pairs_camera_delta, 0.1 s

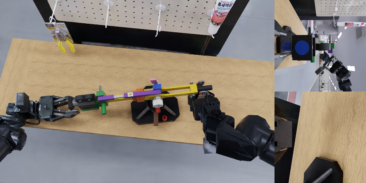R 217 15 966, -1 -41 91, -99 11 4, 46. L -219 53 980, 100 -9 -2, 7 93 -35, 33. Camera 1164, 0 -36 -93

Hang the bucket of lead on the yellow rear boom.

R: position x=-2 y=+1 z=+1 rotation rx=+0.1 ry=+0.0 rz=+0.0 grip=-44 | L: position x=+0 y=+0 z=+0 grip=+1
